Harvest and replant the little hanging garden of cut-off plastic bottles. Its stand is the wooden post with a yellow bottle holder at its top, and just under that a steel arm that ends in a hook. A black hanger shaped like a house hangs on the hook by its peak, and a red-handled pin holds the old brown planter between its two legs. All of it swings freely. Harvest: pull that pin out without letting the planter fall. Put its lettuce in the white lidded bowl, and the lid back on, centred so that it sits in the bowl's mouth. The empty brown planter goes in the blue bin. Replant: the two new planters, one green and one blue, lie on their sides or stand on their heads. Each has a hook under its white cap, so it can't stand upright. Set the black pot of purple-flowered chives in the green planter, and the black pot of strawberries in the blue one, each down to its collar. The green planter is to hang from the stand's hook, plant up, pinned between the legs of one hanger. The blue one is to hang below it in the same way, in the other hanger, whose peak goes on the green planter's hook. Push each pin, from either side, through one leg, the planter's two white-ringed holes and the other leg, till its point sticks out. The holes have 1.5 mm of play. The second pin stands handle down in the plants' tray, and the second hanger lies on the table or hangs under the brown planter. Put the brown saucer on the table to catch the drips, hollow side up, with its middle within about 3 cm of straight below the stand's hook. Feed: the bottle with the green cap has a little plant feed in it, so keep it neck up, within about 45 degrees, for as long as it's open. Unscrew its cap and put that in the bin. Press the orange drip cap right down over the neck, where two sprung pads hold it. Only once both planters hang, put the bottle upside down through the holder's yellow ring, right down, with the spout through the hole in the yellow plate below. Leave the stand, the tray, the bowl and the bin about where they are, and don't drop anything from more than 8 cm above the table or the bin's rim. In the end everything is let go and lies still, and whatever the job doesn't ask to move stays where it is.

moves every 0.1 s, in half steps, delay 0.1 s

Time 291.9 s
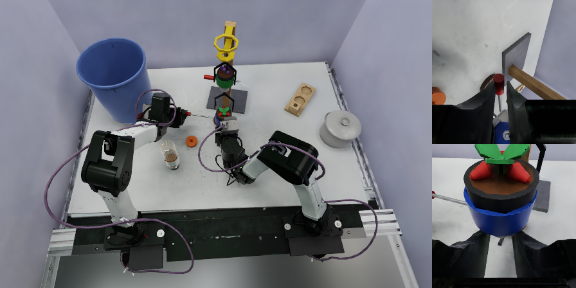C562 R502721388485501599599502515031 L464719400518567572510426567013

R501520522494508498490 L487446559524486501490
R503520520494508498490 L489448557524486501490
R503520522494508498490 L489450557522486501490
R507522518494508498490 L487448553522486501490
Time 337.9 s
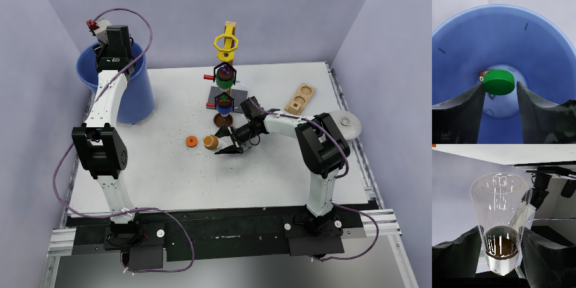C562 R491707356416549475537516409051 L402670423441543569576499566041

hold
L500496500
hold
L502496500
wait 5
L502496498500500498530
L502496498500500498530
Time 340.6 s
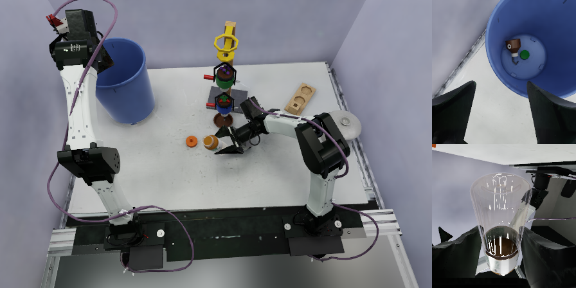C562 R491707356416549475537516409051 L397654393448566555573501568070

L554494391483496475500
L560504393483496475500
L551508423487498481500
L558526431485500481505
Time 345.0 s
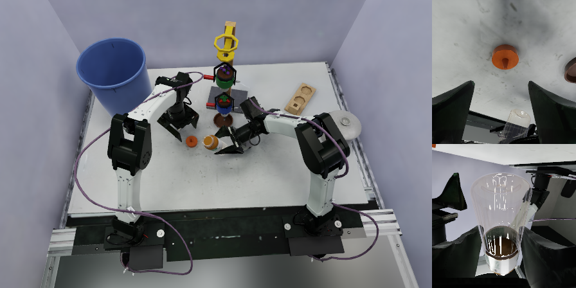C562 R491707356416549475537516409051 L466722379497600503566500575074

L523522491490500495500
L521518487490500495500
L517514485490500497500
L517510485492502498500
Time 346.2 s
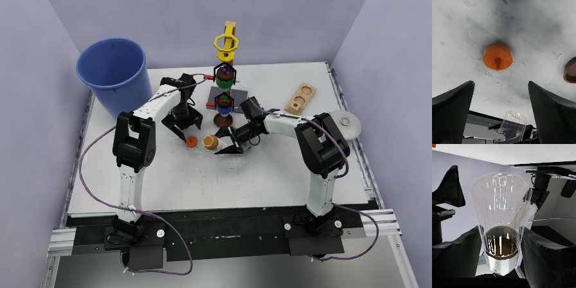C562 R491707356416549475537516409051 L470725379500600499567501574074

L496498496
L496498498
L496498498
hold
L498520498
L498536500
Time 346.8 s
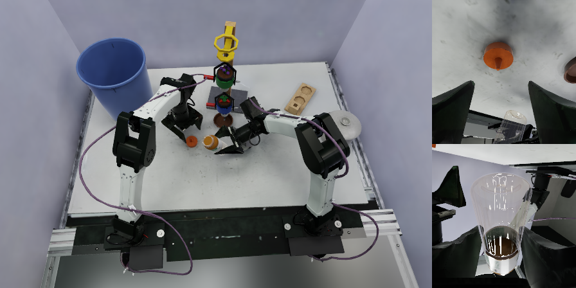C562 R491707356416549475537516409051 L470725378500600498566501575074

L498548500
L500540508
L503538512
L503538512
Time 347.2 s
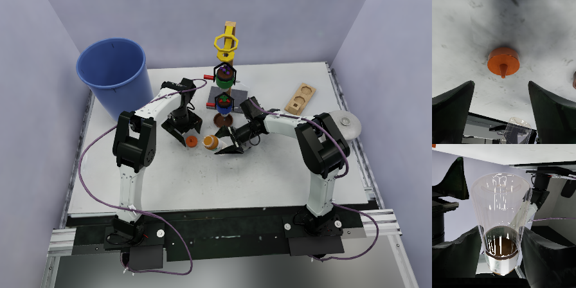C562 R491707356416549475537516409051 L469729376499600497566503575074

L501538510
L500540506
L502536506
L502534506
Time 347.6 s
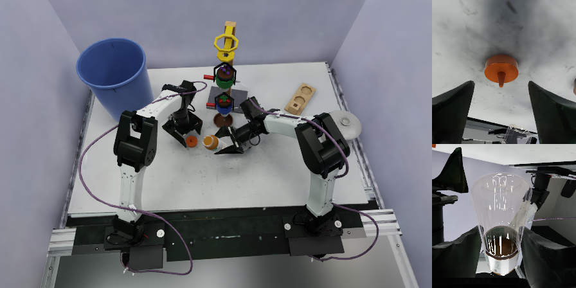C562 R491707356416549475537516409051 L469733377499600498566502575074

L502534506
L500530506
L500524504
L500518504
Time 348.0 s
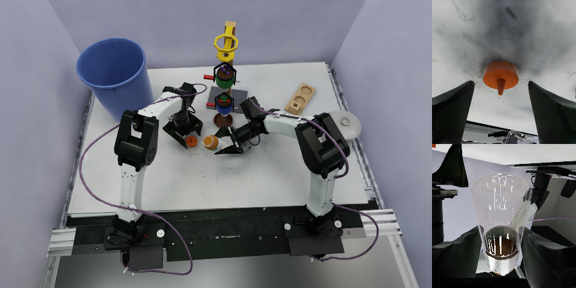C562 R491707356416549475537516409051 L469736377500600498566502575074

L500516504
L500516504
L500516502
L500514502
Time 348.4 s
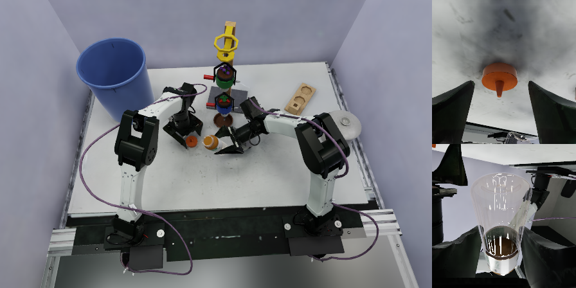C562 R491707356416549475537516409051 L470736378500600498566501575075

L500510500
hold
hold
hold
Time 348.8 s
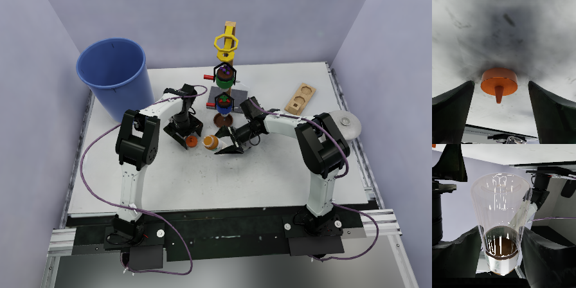C562 R491707356416549475537516409051 L470738378500600498566502575075

hold
L498498500500502502460
L498498500500502502460
L498498500500502502460
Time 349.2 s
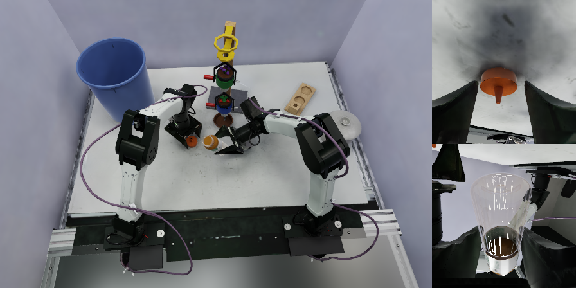C562 R491707356416549475537516409051 L470738378500600498566501575056

L498498500500500502460
L498500500500500502460
L498498500500500502460
hold
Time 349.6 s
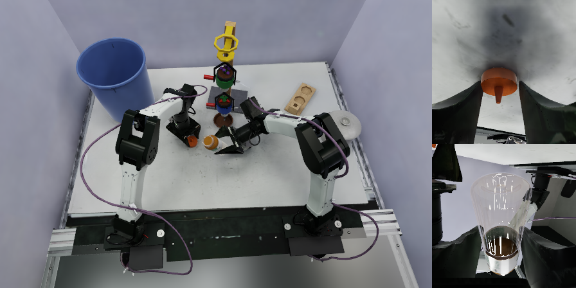C562 R491707356416549475537516409051 L470738378500600498566502575048

hold
L498500504
hold
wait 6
L504464508506500496490
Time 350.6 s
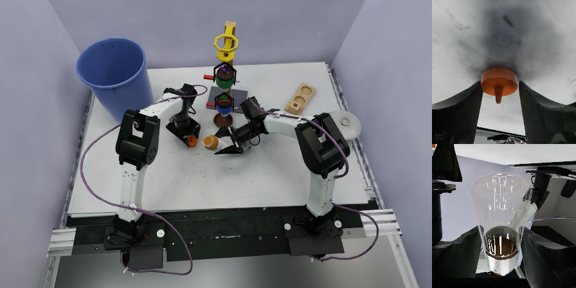C562 R491707356416549475537516409051 L469738378499600498566502575048

L507428516510500495490
L507416514510500495490
L508410508508502494490
L491406481508504494490
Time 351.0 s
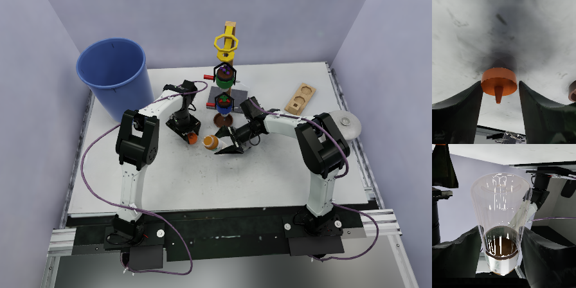C562 R491707356416549475537516409051 L470734380499600500566501575048

L476396459508508492490
L462376434511512491490
L447364417513516491490
L441364408511518489490
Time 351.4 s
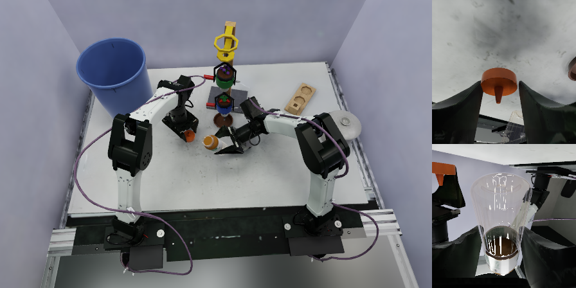C562 R491707356416549475537516409051 L467722375499600504569498573048

L443368405511520489490
L452374399509524486490
L462378396509528484490
L480378395509532482490
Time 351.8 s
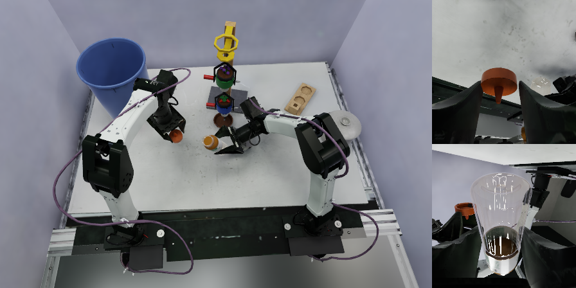C562 R491707356416549475537516409051 L458702364502599511574491567048

L494380393511536481490
L529388408515540479490
L561392423521544475490
L589418453523542475490
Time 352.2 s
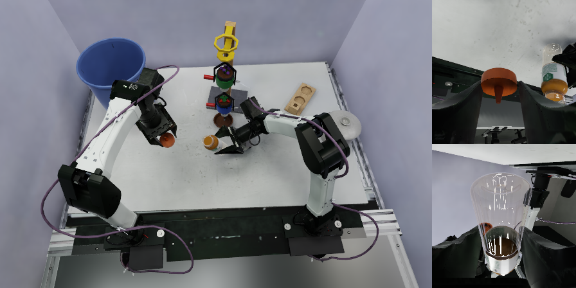C562 R491707356416549475537516409051 L456685351509598517582483555048

L606446470521540475490
L601468488517532477490
L578476501515522481490
L571480514515514481490
